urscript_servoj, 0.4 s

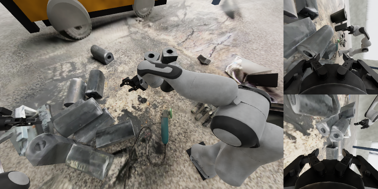R joints 24 21 -4 -103 72 132 123, 642 -16 292, 16 80 -58, 18 55 81, 85. L joints 25 43 15 -61 -55 58 4, 593 544 339, -14 -87 -48, -25 -43 86, 85. Camera 211 25 911, 46 -19 -87, -40 -92 -1
servoj([0.4174, 0.3699, -0.0679, -1.7899, 1.2603, 2.3072, 2.1475]) # right
rq_move(1) # right
servoj([0.4379, 0.7515, 0.2536, -1.0600, -0.9522, 1.0170, 0.0756]) # left
rq_move(0) # left

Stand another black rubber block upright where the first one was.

servoj([0.4219, 0.4617, -0.0009, -1.7269, 1.4307, 2.3358, 2.0061]) # right
rq_move(0) # right
servoj([0.4926, 0.8344, 0.2339, -1.0307, -1.0472, 1.0255, -0.0351]) # left
